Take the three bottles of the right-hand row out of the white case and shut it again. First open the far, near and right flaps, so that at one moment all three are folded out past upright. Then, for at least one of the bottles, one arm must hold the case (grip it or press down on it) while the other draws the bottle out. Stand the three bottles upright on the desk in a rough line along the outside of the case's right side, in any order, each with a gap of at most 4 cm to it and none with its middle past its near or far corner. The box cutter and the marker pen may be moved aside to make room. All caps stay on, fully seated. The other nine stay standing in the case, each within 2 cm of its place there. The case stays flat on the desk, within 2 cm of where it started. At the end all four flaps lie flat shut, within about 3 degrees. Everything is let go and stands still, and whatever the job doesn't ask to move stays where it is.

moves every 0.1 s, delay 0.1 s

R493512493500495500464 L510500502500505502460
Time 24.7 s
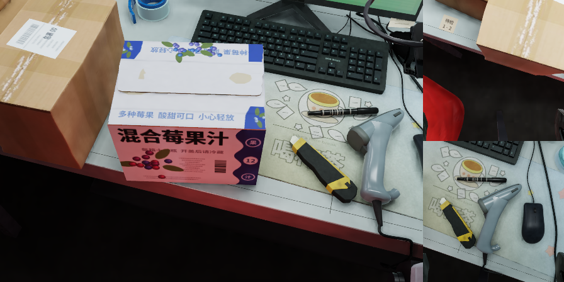C557 R578610356497590544600499509098 L401609341495588546599500511098

R487524487499490500464 L519499504499510505460
R481529481500486500483 L526499506499514506477
R484513486503488500500 L516499503499509506495
R483514488503487500500 L516499504499510506500
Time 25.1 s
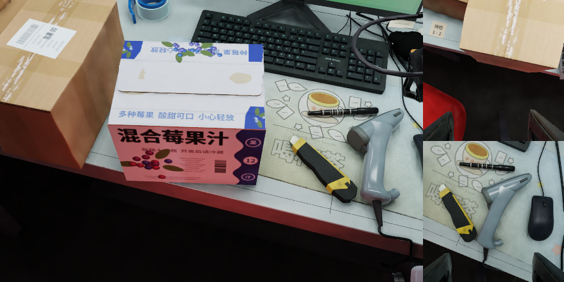C557 R576620352494592539599499516063 L408609342497589546600503501057

R481520490503485500500 L519498505499512508500
R477529486501483501500 L524498506499515508500
R477531488501482501500 L525497507500516509500
R477531490502481501500 L525495507501516510500
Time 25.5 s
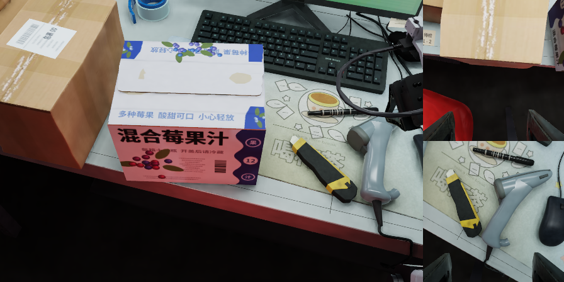C557 R570631347489592537595499532063 L417610344499590544598509485056

R478531492501481501500 L525494508501516510500
R479532493501481501500 L524493509502516509500
R480533495501481502500 L524493509502516509500
R481532495501481502500 L524493508502515509500
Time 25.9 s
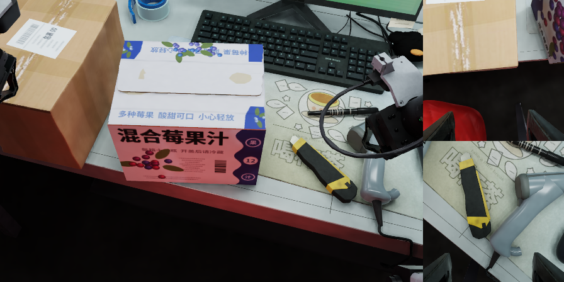C557 R565643346484593533589499546063 L425611345499590543594515469056

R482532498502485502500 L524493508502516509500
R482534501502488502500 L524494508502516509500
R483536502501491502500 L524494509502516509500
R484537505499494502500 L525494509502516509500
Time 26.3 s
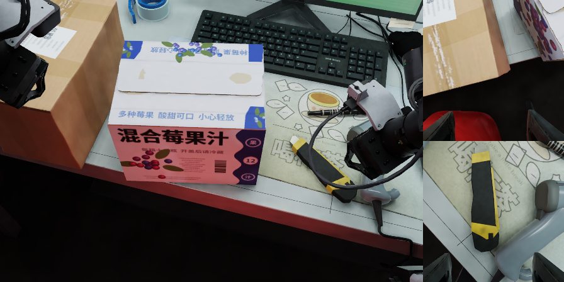C557 R560657346479592533581498559063 L436612348500591542585523452056

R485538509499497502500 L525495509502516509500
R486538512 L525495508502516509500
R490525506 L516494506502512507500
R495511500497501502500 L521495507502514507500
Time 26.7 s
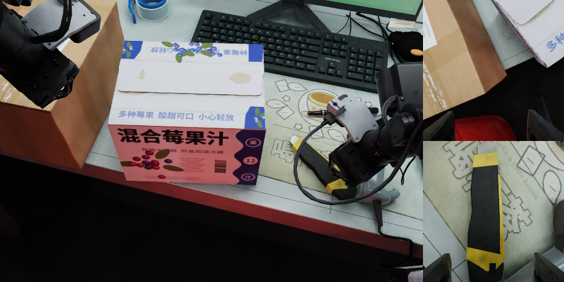C557 R557668350477592532578498562063 L443613349499591541575528440056

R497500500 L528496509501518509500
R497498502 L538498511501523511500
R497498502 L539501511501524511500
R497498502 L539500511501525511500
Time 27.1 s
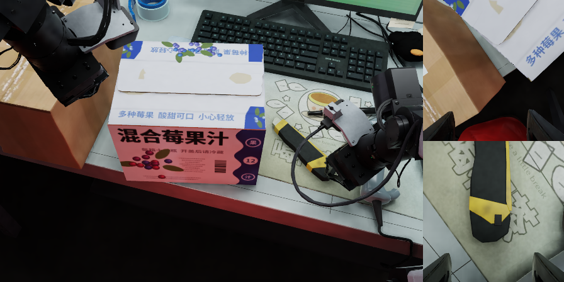C557 R557670349477593530578499562063 L454614352499592540560532427056

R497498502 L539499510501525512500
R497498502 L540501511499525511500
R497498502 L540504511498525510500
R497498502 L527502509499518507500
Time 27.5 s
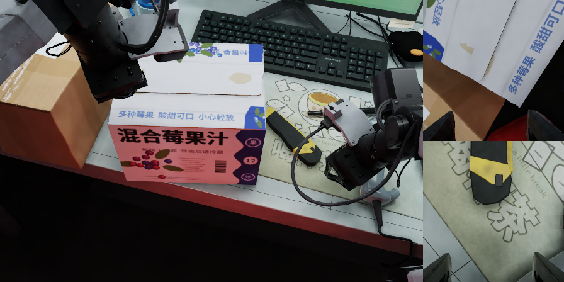C557 R557670349477593530579500561063 L469617355499593536533535412056

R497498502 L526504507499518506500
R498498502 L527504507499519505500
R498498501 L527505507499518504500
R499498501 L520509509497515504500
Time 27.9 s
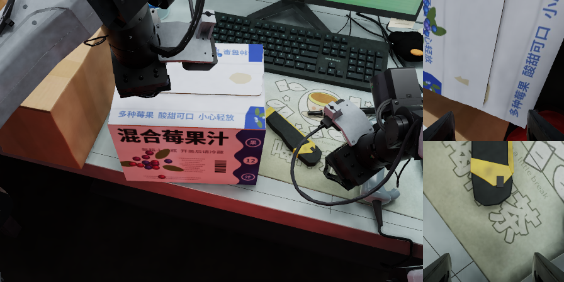C557 R556670349476592530579501561063 L476619357499594534517534408056

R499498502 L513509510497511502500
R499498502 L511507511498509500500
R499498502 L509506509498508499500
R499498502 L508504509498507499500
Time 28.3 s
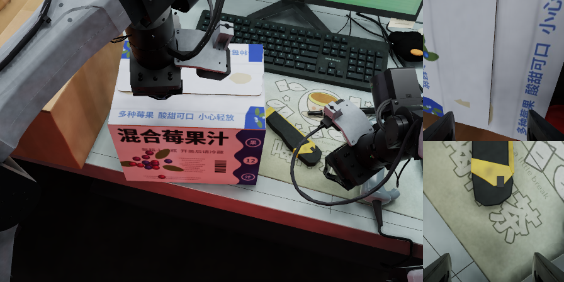C557 R556670349476592530579501561063 L479624359497595531506531405056

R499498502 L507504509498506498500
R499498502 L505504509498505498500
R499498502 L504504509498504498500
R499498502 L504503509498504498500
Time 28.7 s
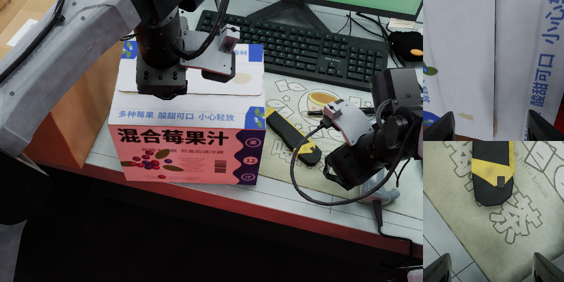C557 R556670349476592530579501561063 L482626361499596529501529404056

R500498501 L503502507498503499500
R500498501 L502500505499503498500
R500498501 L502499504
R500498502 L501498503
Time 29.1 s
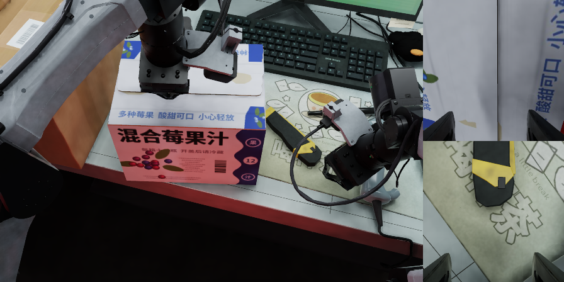C557 R556670349476592530579501561063 L482627362498596528499528404056

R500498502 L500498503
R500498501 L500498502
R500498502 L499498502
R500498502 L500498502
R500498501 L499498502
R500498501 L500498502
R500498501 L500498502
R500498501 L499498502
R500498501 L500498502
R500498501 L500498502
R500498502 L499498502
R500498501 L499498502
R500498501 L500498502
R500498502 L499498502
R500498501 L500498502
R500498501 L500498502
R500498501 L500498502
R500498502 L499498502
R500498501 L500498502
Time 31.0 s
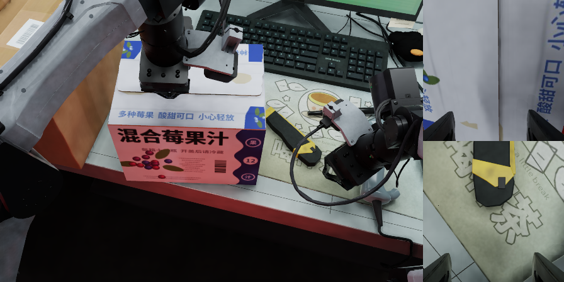C557 R556670349476592530579501561063 L482627362499596528498528404056

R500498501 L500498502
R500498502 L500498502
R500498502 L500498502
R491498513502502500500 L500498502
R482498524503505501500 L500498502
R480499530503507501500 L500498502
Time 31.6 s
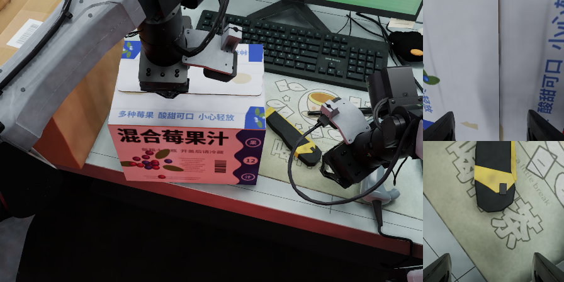C557 R554670352475592532579500562063 L482627363499596528498528404056

R489501520501508500500 L500498502
R493502517500509500500 L500498502
R494501517501508500500 L500498502
R493501518501507499500 L500498502
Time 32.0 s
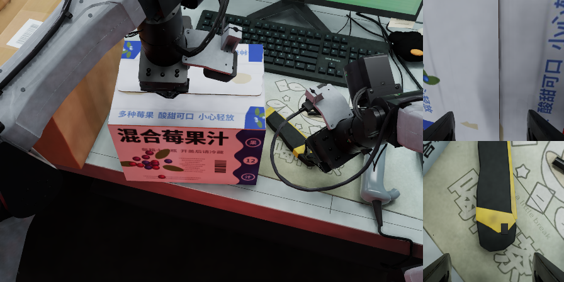C557 R548669359474590535581501558063 L482627363500596527498527404056

R495501515501507499500 L500498501
R497501513501506499500 L501498501
R498501511501506499500
R498501510500505498500 L500498500
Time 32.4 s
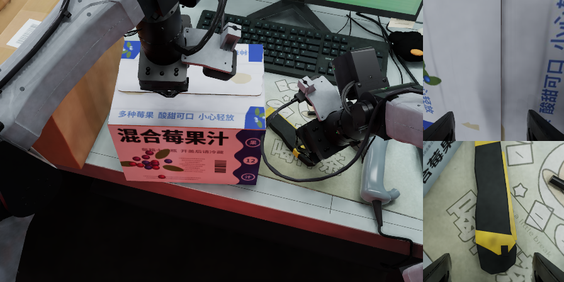C557 R544670363475589537584501554063 L482627363501596527498527404056

R498501510501504498500 L500498500
R499501511501504499500 L500498500
R500501509501504499500 L500498500
R501501507500503498500
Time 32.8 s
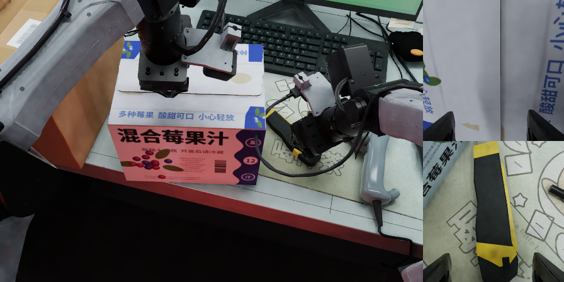C557 R543670365475589538585501553063 L482627363501596527498527404056

R502501505500503498500
R503501504500502498500 L500498500
R504501502 L500498500
R504501502
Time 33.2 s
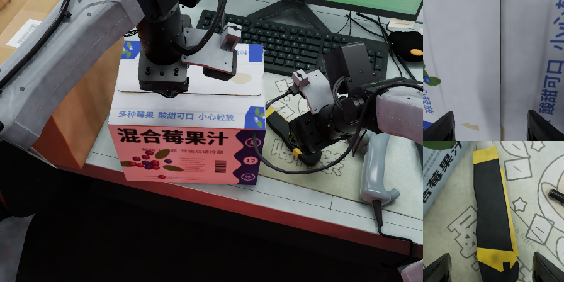C557 R542669366475589539586501552063 L482627363501596527498527404056

R504501503
R504501503
R504502503500502498500
R504502502500502497500
R504502502500502497500
R504502502
R504502502
R504502502
R504502501
R503501501
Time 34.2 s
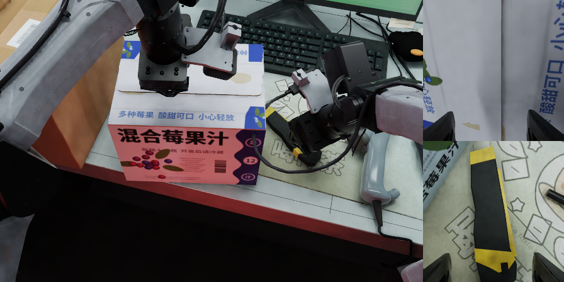C557 R543670367477589539586500551063 L482627363501596528498528404056

hold
hold
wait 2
R497507504 L501506503499499500500
R494513509 L502512506498499500500
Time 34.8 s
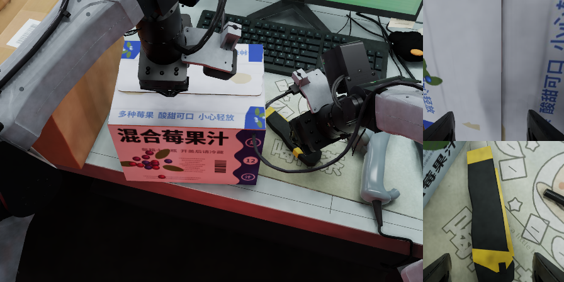C557 R543670367478589539586499551063 L482627363501596528498528404056

R492518511 L503518509496499500500
R492518510 L504524510494500501500
R493517508 L505529509494500502500
R494517506 L504530506494501503500
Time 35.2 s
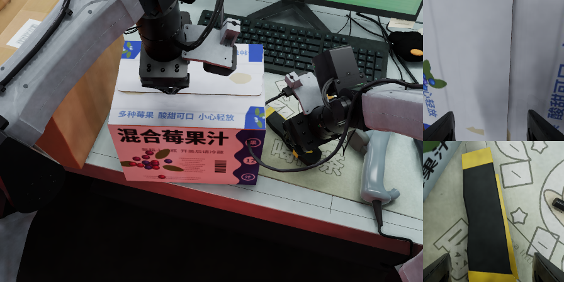C557 R541676371478590539586499551063 L483630366502597526500526403056

R497512503 L503523503495501502500
R498510500 L500525503494500504500
R498510500 L500529505494500505500
R498509499 L500527505494500504500
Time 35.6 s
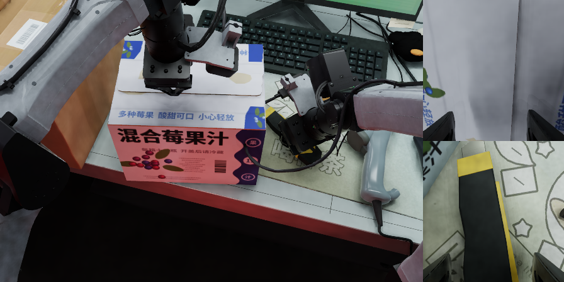C557 R539679373478589540586499550063 L484632367502597524500524403056

R499510498 L500521507496501503500
R499510498 L500516508498501502500
R499510498 L501514509
R499509496 L502514511
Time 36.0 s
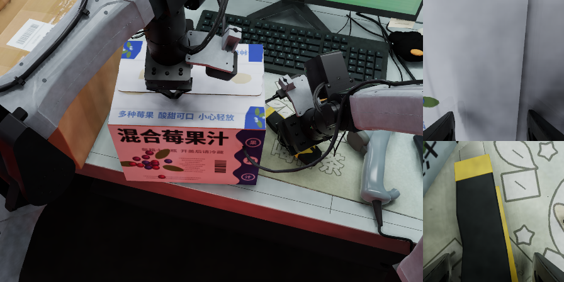C557 R539681373478589540586499550063 L483634368501597523499523403056

R500507496 L502514511499500501500
R500505496 L501515510
R501505495 L500515509
R501505496 L500515509
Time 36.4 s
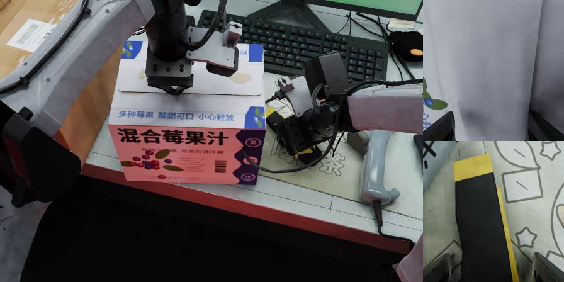C557 R539681374478589540586499550063 L484634370502597523499523403056

R501505496 L500515509
R501505496 L500514509
R501505496 L500515509
R501505496 L500514509
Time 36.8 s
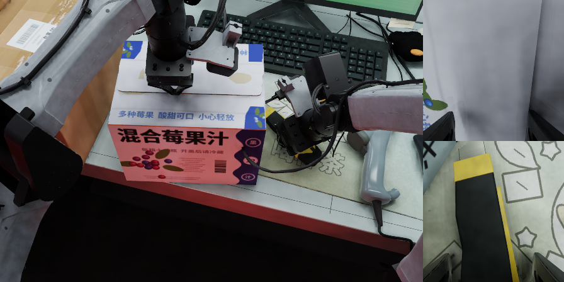C557 R539681374478589540586499550063 L484634370502597523499523403056

R501505495 L500515509
R501505494 L500514509
R501505494 L500515509
R501505494 L500515509
R501505494 L500514509
R501505494 L500514509
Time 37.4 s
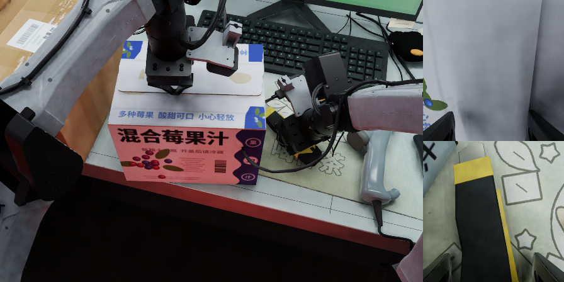C557 R539681374478589540586499550063 L484634370502597523499523403056

R501504495 L500515509
R501502497 L500514509
L500515509
L500515509
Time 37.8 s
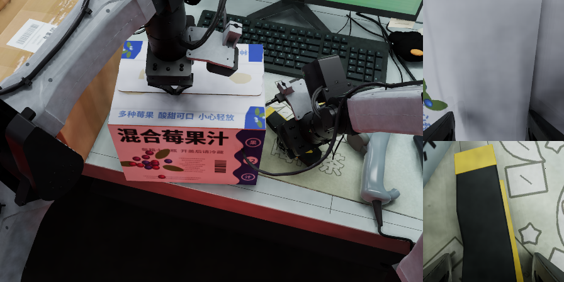C557 R539683372478589539586499550063 L484634370502597523499523403056

L500514509
L500514509
L500514509
L500514509
L500514509
L500515509
L500514509
L500515509
L500514509
L500517509
L500519509
L500520508
L500520508
L500520508
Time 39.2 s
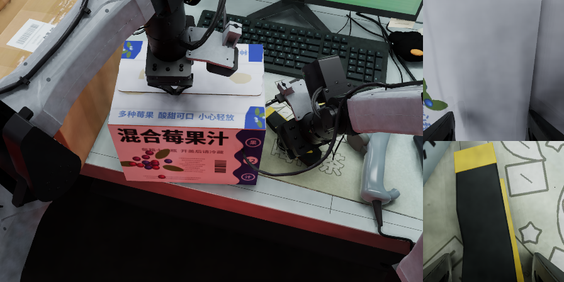C557 R539683372478590539586499550063 L484634370502597523499523403056

L500520508
L500520508
L500520508
L500520508
L500520508499500503500
R500500501500500501460 L500512507500500501500
R500500501500500501460 L499504505502499500500
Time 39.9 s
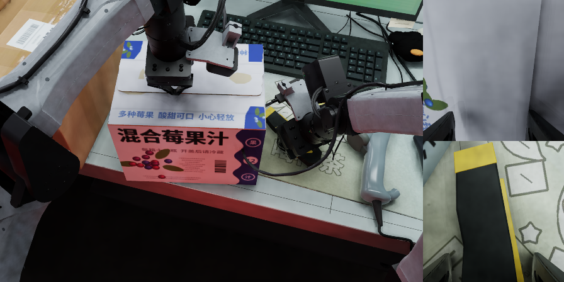C557 R539683372478590539586499550043 L484634370502597523499523403056

R500500500500500500460 L499495505505499498500
R501500501500500500460 L499486504507499497500
R501500501500500500460 L499475505510499495500
R500500500500500500460 L499467505512499494500
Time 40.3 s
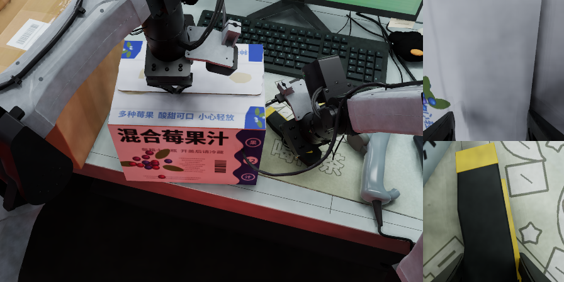C557 R539683372478589539586499550040 L485631371507595529500530404056

R505479503 L494466499509499497500
R510459506 L494468499508499498500
R512452524503498501490 L496484491506498504500
R511451547509495503490 L497497480504498510500
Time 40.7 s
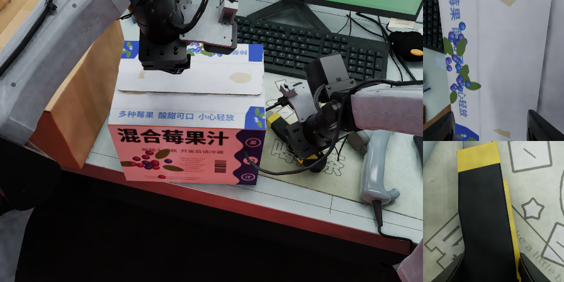C557 R541680369481593532587501550039 L484621371512592537502537407056

R508459550509493504490 L497506476502497514500
R505475546505486503490 L501514479510498511500
R502488546502480502490 L498522484517497508500
R499492538503481502490 L491517486515496507500
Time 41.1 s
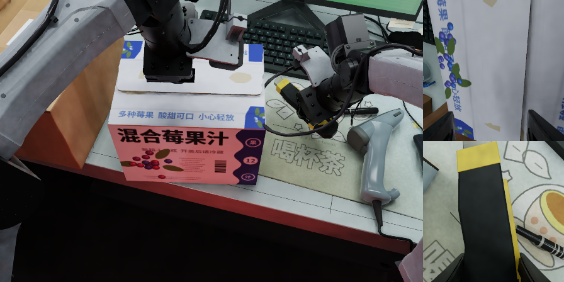C557 R546670384477591534583500555039 L486625366506588546499547412056

R496490534504478503490 L488514487516496507500
R494489530504475503490 L491517493521496505500
R493491532504473503490 L492521492523496506500
R493493529505472503490 L490520492523496507500
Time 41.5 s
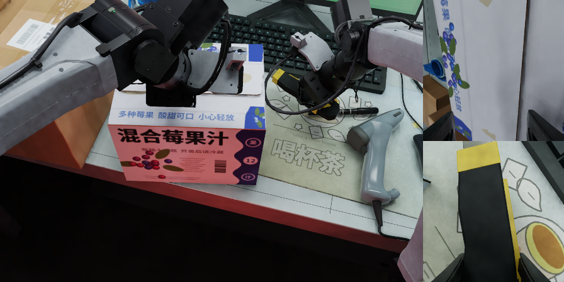C557 R546670391471591529573501569039 L486628364506578563500563422056

R491495525505471504490 L489512502524496507500
R491496523505470504490 L487506511524496508500
R490500522505470504490 L487497518518497509500
R489504522505470505490 L488493521512498510500
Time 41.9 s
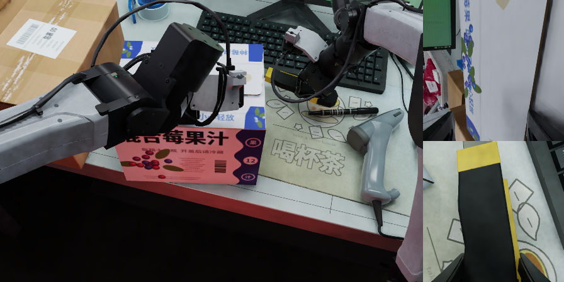C557 R544671396464591519552503585039 L486629367506558581504581442056

R488508518505476505490 L491482521506498508500
R489510514506482505490 L491475522503498507500
R490511510505486504490 L496467523502498505500
R491506510504490504490 L499477518501499504500
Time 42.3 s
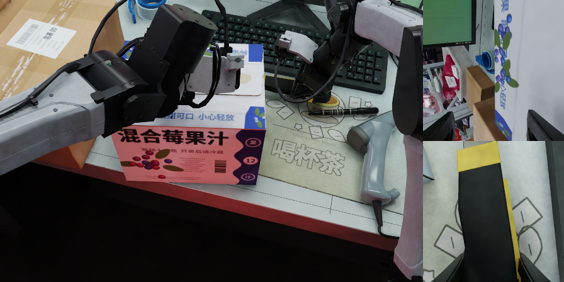C557 R542676398460591511533503594039 L484620374503551586501586449056

R493506510503493504490 L500484522500499503500
R493505510504495504490 L501488528498499503500
R492506510504496505490 L502484534498500503500
R493505507502497504490 L503490526
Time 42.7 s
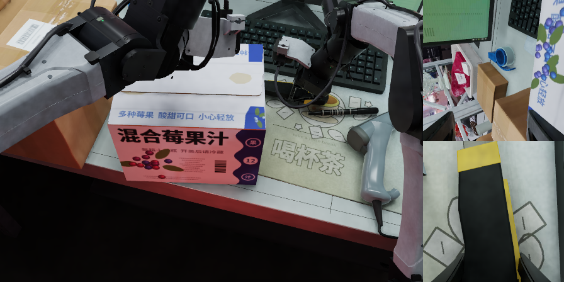C557 R541680400459591511529501596039 L483610381501550586500586450056

R493509502500497504490 L504495529501501502500
R494511501499497504490 L505501535501501502500
R494512500499497504490 L504504543501500503500
R494511499499497504490 L504508532
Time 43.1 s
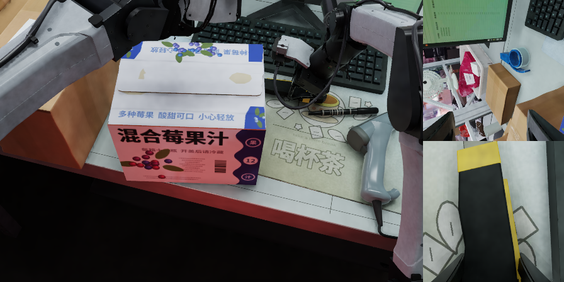C557 R541681401459590513528499596039 L484604392501547588501588453056

R495509498499497503490 L504514531502501503500
R495507497499497503490 L505518535505501502500
R495506497499497503490 L503520536505501502500
R495506497498497503490 L496521517497498497500
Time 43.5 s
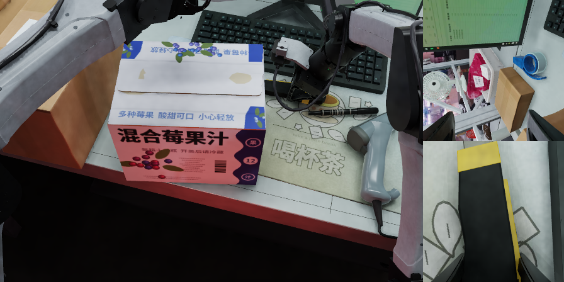C557 R541682402459590513528499596039 L484603402501541591503591459056

R495505498499497503490 L492515499492495490500
R495505498499497503490 L489505488492493482500
R495505498499498503490 L486496485493490476500
R495505498499498503490 L481490481494489474500
